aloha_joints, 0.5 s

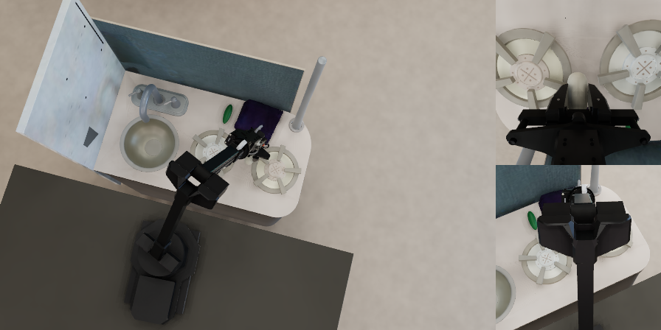R joints -27 31 21 0 37 -20, 285 -147 67, -2 1 -100, 14 99 0, 23. Camera 39 -179 1296, 17 3 -98, 19 -98 1
[-0.474, 0.546, 0.371, 0.008, 0.643, -0.345, 0.41]

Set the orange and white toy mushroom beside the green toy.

[-0.293, 0.567, 0.300, -0.006, 0.700, -0.184, 0.19]
